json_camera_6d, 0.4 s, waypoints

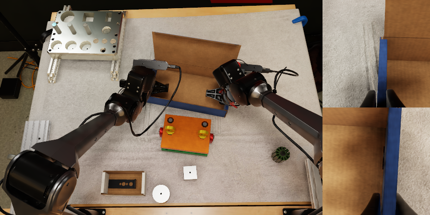R 211 -32 879, 11 3 99, 99 10 -11, 10. L -39 -95 883, 16 -42 89, 99 11 -12, 9. Camera 853, -7 -37 -93
{"right": {"position": [0.211, -0.032, 0.879], "rotation": [0.106, -0.994, 0.018, 0.988, 0.103, -0.114], "gripper": 0.010}, "left": {"position": [-0.039, -0.095, 0.883], "rotation": [0.050, -0.899, -0.436, 0.987, 0.113, -0.119], "gripper": 0.009}}

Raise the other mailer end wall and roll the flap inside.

{"right": {"position": [0.212, -0.032, 0.880], "rotation": [0.116, -0.993, 0.014, 0.987, 0.114, -0.114], "gripper": 0.000}, "left": {"position": [-0.044, -0.078, 0.881], "rotation": [0.055, -0.906, -0.420, 0.987, 0.112, -0.112], "gripper": 0.000}}
